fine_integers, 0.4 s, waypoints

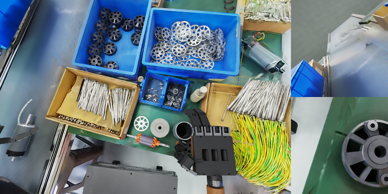R 422 -247 117, 10 33 -94, -86 50 9, 111, tips -94 -60 160, -148 -175 145, -124 -197 143, -37 -91 43, -19 -109 35. L 433 511 176, 92 2 -38, 3 -100 1, 151, tips -94 46 167, -183 207 115, -160 232 111, -37 91 43, -18 109 36. Camera 414 -128 766, 22 9 -97, 11 -99 -7
42226,-24696,11720,-14183,24940,3547,11055,-9431,-5987,15967,-14822,-17543,14522,-12405,-19684,14265,-3734,-9057,4304,-1892,-10923,3497,43253,51060,17561,-26077,-465,-17388,15100,-9416,4609,16689,-18285,20743,11550,-15955,23165,11091,-3691,9050,4252,-1803,10899,3576

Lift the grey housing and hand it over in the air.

42192,-24758,9339,-14199,24944,3520,11000,-9434,-6013,15950,-14821,-17542,14523,-12325,-19594,14297,-3776,-9080,4221,-1931,-10943,3415,43254,51059,17561,-26077,-466,-17388,15100,-9417,4607,16690,-18284,20742,11551,-15922,23139,11135,-3738,9077,4165,-1802,10899,3577
